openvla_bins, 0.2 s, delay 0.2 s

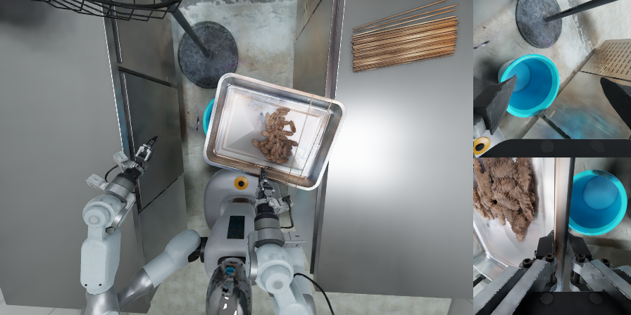R 87 47 656, 2 -71 71, -18 70 70, 12. L -320 -55 755, 26 -73 64, 45 -50 -74, 91. Camera 1502, -7 22 -97

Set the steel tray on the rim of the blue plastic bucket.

114 119 141 130 130 120 0 128 128 128 128 128 128 255
